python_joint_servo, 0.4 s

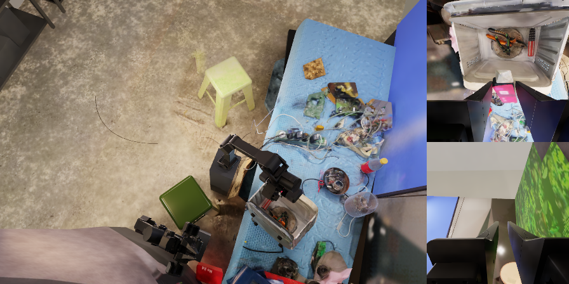R joints 0 4 51 -1 1 0, 46 -229 521, 69 0 73, 1 -100 -1, 13. L joints -19 86 114 -89 0 92, 290 132 331, 46 -16 -87, -81 32 -49, 30. Camera 72 -128 1578, -11 27 -96, 92 38 0
right.servo_j([0.009, 0.065, 0.888, -0.012, 0.009, 0.005])
right.gripper.move(0.013)
left.servo_j([-0.327, 1.501, 1.987, -1.552, 0.003, 1.613])
left.gripper.move(0.030)

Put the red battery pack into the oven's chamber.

right.gripper.move(0.015)
left.servo_j([-0.350, 1.521, 1.902, -1.522, 0.084, 1.590])
left.gripper.move(0.026)
